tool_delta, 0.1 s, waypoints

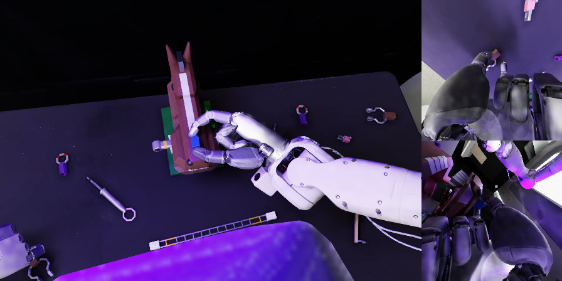R -27 578 266, -97 15 -18, 19 4 -98, 20, tips -46 -78 193, -45 -110 198, -27 -77 97, -7 -80 92, 12 -87 82. L -390 756 87, -19 96 19, 71 0 70, 29, tips -47 73 189, -45 115 195, -27 81 96, -7 82 90, 12 88 79. Camera 798, 0 91 42, 100 0 0

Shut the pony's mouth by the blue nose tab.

R503499499500500500498t499501500i500500500 L500500501500500500502t500500500i500499500m500500500
